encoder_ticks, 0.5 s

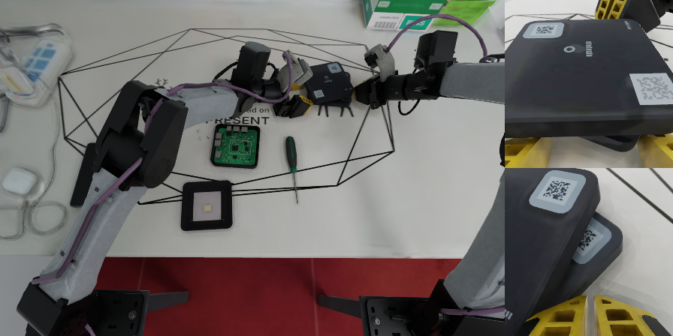R joints -6 131 86 -11 -38 -31, 530 -260 15, 50 57 -65, 65 -74 -15, 4. L joints -31 157 117 11 41 18, 513 -124 12, 23 -90 -37, -97 -26 2, 58. Camera 54 2 555, 41 1 -91, 2 -100 0
1982,3535,3026,1922,1612,1697,4,1696,3829,3380,2168,2513,2255,58

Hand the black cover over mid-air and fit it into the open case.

1929,3379,3017,1751,1582,1648,4,1750,3623,3194,2149,2553,2283,57
